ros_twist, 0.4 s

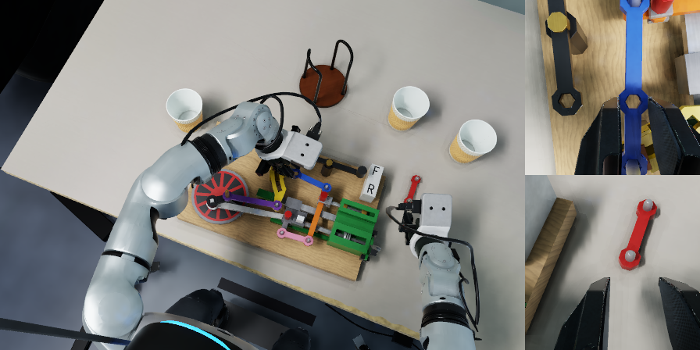R 399 -210 49, 69 28 -67, 38 -92 1, 28. L 366 29 80, 1 -49 -87, -100 1 -1, 17. Camera 61 -52 944, 30 14 -94, 43 -90 0

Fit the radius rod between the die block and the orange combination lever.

right_twist: {linear: {x: 0.000, y: 0.000, z: 0.000}, angular: {x: 0.00, y: 0.00, z: 0.00}}
right_gripper: {position: 0.028}
left_twist: {linear: {x: -0.016, y: -0.011, z: 0.000}, angular: {x: -0.03, y: -0.01, z: 0.24}}
left_gripper: {position: 0.000}
